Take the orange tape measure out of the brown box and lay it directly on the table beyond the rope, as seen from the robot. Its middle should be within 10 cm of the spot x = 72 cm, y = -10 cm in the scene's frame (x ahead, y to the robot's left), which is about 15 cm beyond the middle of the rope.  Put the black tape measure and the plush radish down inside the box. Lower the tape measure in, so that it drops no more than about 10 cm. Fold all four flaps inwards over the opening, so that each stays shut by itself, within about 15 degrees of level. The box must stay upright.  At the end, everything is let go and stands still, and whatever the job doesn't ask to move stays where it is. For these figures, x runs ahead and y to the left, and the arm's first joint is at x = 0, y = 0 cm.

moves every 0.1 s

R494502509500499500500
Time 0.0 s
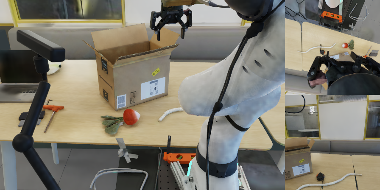C531 R524573477502600505402503480088e553501357

R487503518499498500500
R479505530499496500500
R473504539498495500500
R472504542498495501500
R471503546497495501500
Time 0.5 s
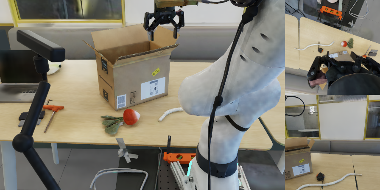C531 R518575485501600505403503476088e551498367

R471503547497494501500
R470503547497494500500
R470503548497493500500
R470503549498493500500
R470503549498493500500
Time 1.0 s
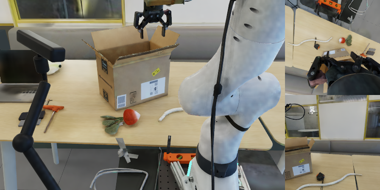C531 R507578500500600502405501470088e549495386

R470503549498493500500
R470503550498493500500
R471503549498493500500
R471504548497494500500
R471505548497494500500
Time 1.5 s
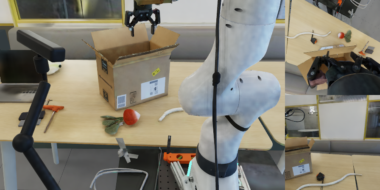C531 R497581515499600500407500464088e545497405

R472506546496494500500
R472509544496493499500
R473512543495493499500
R473513542495494499500
R475518541495494499500
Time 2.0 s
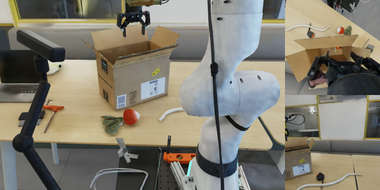C531 R488586529499600497409498458088e542504424

R476522540495494499500
R478525537495494499500
R480527533494495499500
R483526528495495499500
R486523524495496499500
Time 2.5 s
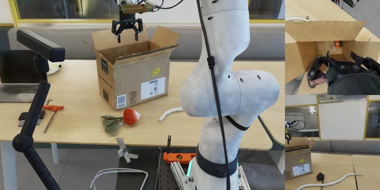C531 R480597540500600492411496454088e537514440

R490518520496496499500
R492512517497497499500
R494508514498497499500
R496506512498497499500
R497504510498497499500
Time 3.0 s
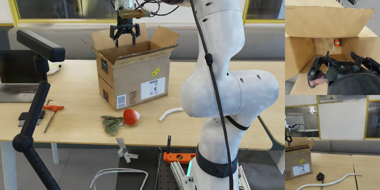C531 R477604545500599489412495452088e534521447

R498504509498497499500
R498504508498497499500
R498504508498497498500
R498504507499498498500
R499502506
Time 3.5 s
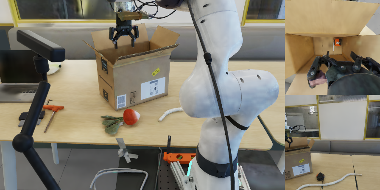C531 R476607546500599488413494451088e533525449

R501500505
R502497504
R503496503
R503496503
R503496502
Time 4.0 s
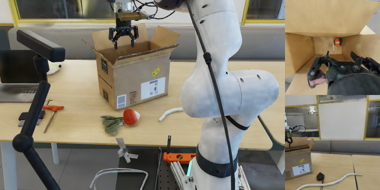C531 R476607547501599488413495451088e533526450

R502497502
R501499502
hold
hold
hold
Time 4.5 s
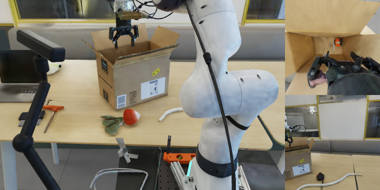C531 R476606548502599487413495450088e532527451

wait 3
R498503498499504501500
R496507497499508501500
R492514494498516501500
R488520492497523502500
R485524491497527503500
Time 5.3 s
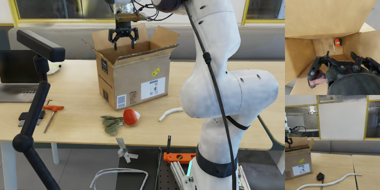C531 R475609547501599485408495462088e531528451

R484526491498529504500
R484526491498530504500
R485525490498530503500
R486525489497530503500
R486525489497531503500
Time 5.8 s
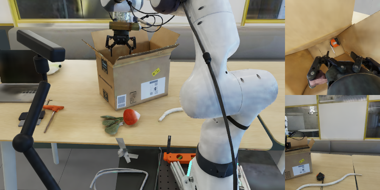C531 R470619545493598483400492495088e531529452

R487526490496531503500
R488527490495531502500
R489528491494530501500
R490529492493530501500
R491531493490529500500
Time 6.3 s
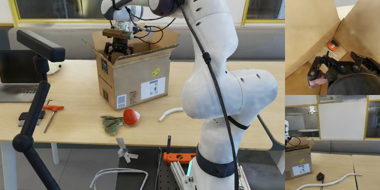C531 R466628542487597479404494528088e530532453

R493532494488528499500
R495533497485527498500
R495532499483525498500
R496533501481523498500
R497535503479522498500
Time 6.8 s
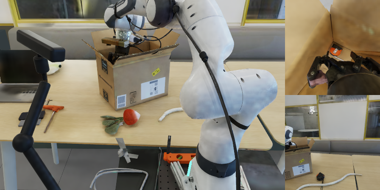C531 R467641539484592465416506554088e528542459

R498540504480520498500
R498544505482518499500
R497535506488514500500
R497531505492511501500
R497525503495509501500
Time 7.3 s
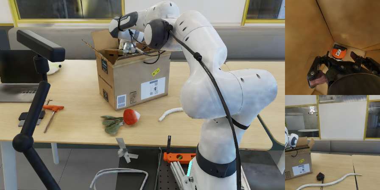C531 R469656539482586452424518562088e527563465

R497520502496507501500
R497515501497507501500
R498513501497506502500
R498511500498506502500
R498509501498506502500
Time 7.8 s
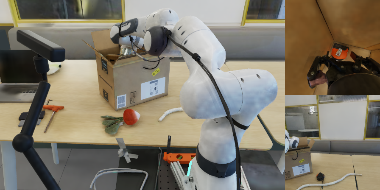C531 R469662538481585451425520563088e527568466

R498509502499506502500
R498509503499505502500
R498510503500505502500
R497510503500505502500
R497508504500505502500
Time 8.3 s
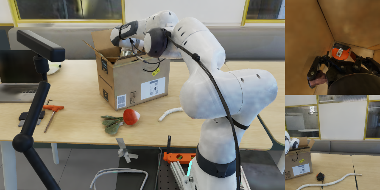C531 R469666538481585450425521563088e527570466

R497505504500505502500
R497503505500505502500
R497501505501505502500
R497501505501505502500
R497501505500505502500
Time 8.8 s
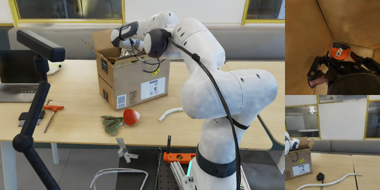C531 R469666538480585451426520564088e527570466

R498501502499504502500
R499501501499504501500
hold
hold
R499499498
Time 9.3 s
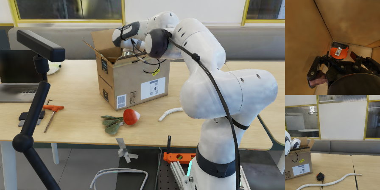C531 R469667539477584451428520567088e527570467

R499499497
R499499498
R499498498
R499498498
R499498499
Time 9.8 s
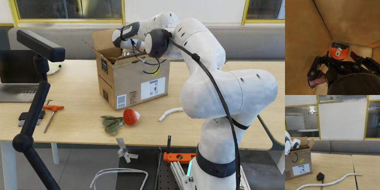C531 R469667539477584451428520567088e527570467

R500498499
R501497499
R501498499
R501498500
hold
hold
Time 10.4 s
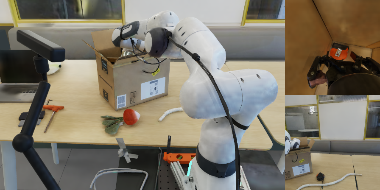C531 R468666539477584451428520567088e527570467

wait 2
R502506500
R502511501
R502516501
R502521501
R503524501
R503525501
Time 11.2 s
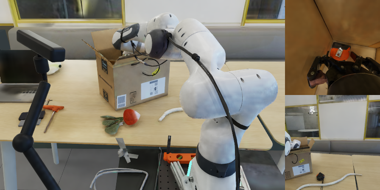C531 R469671538477584450429521567088e527571467

R503524501
R503522502
R503517502501498501460
R503512502501498501460
R502509503501498501460
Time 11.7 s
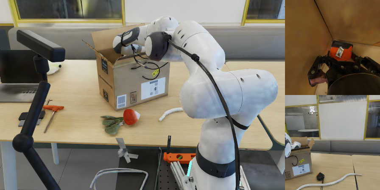C531 R469675537477584450429521568083e528573467

R502508503502498501460
R502508503502498501460
R502508503502498501460e499509500
R502508503e499509500
R502508504e499509500
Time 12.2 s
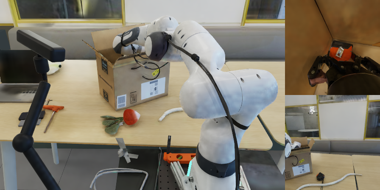C531 R469675537477584450429521567083e528573467

R502508503e499509500
R502508503
R501498505e499504500
R499487506e499499500
R497472508
R495457510
R493444510
R492436508
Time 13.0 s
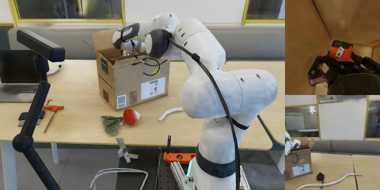C531 R469667540476585453428518567083e528570467

R494432506500498498490
R496431504
R503430504503499496490
R511428505506499494490
R521426504509498492490
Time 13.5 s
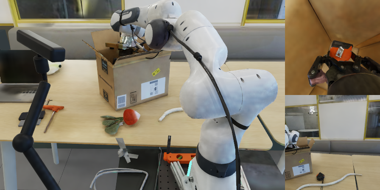C531 R468646545478588457427515567083e528560465

R528424501511498491490
R530426500513498491490
R531430498513498491490
R523450493509499493490
R515470490505499495490
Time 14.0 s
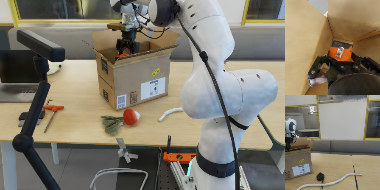C531 R477623548486594470427511568083e530539458

R509486490502499497490
R505495493
R503496496
R502494498
R501491498
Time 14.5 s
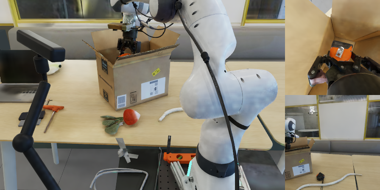C531 R478622546488595471427512568083e531535456

R500491499
R500494499
R500498500
hold
R501503500
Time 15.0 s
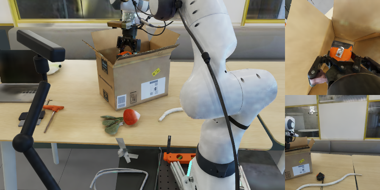C531 R478620546489595472427511567083e531533455

R500502500
hold
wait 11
R499489506500502499490
R500478510501504499490
R503459517503508498490
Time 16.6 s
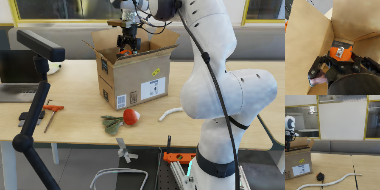C531 R478617548488595473428511568083e531534455

R506444521504511497490
R520437519505515495490
R532435515505517495490
R546441506505519494490
R556445499505520495490
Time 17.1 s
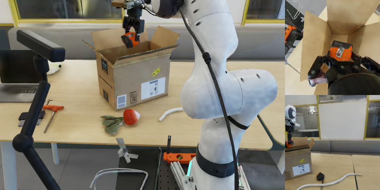C531 R486596556488598483441507580083e533530453

R558457493504519496490
R556468487502517497490
R552477486502516497490
R535488487501512498490
R534492490501512499490
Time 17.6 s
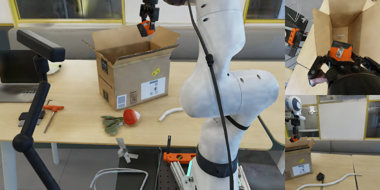C531 R505583555489599488455506589083e540520447

R537493493501512500490
R544492495502513500490
R535493495501511501490
R536493496501511502490
R536494497501512502490
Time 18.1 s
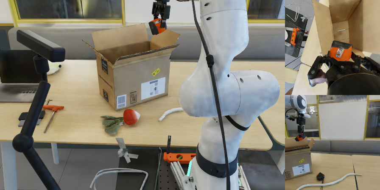C531 R519581556489599490465506594083e544516444

R540494499501513503490
R530495499501511503490
R532496500501511504490
R533497501500511504490
R539497503500512505490
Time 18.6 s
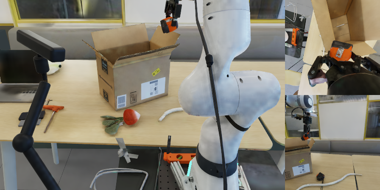C531 R533580558487599491475506597083e548515443

R530498501500510504490
R532498503500510504490
R533499505499511505490
R538499507499511505490
R529500506499510504490
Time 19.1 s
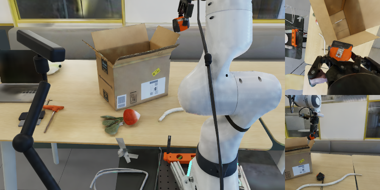C531 R548580559483598493486505599083e553516444

R531501508499510504490
R532502510498510505490
R538503511498511505490
R530502510498509505490
R531506511498510505490
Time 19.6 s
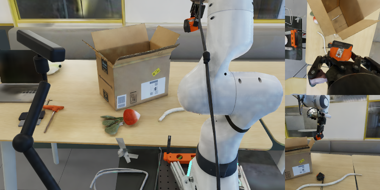C531 R562581562479598494495506600083e558519447

R532508511498511505490
R537511512498512506490
R528508510499510505490
R528512510499511506490
R528516510499512506490
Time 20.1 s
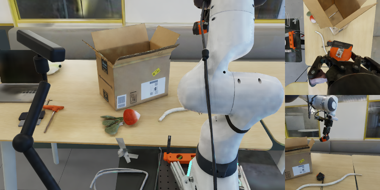C531 R574586565474597495506507600083e564524451

R532520511499513506490
R525516509499511505490
R524521510499511506490
R522526510500512506490
R524531511500514507490
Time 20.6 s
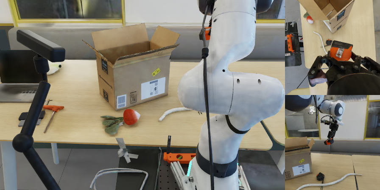C531 R584595566468595496516509598083e569529454

R519524510500512505490
R516528509501512505490
R513532508501512506490
R513538507501513507490
R510530504500511506490
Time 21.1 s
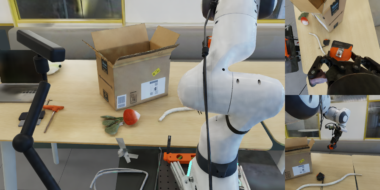C531 R590608569463593499525511596083e573534457

R509533502500511506490
R506535501501512506490
R504541501501513506490
R503531499501511505490
R502533498500510506490
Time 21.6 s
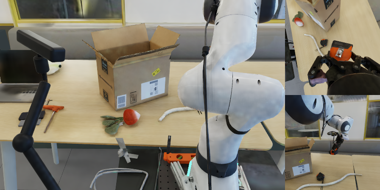C531 R593622569459591503533512594083e575537458

R502535498500511506490
R503540499501512507490
R503532499501510506490
R503534498501510506490
R503535499501510506490
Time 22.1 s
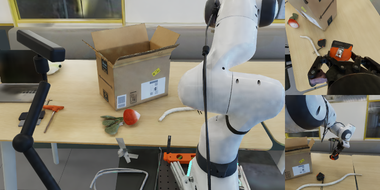C531 R594636569455589506541514590083e576541459

R503540499502510507490
R502531499501508506490
R502533499501508505490
R502535500502507505490
R502540501502508505490
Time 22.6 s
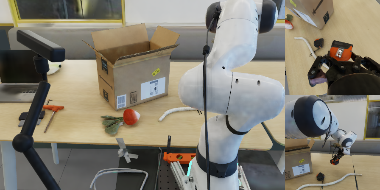C531 R595650569451587510547516587083e578547461

R502532500502506504490
R502534499502505503490
R501535500502504503490
R501535501502504503490
R501531502502504503490
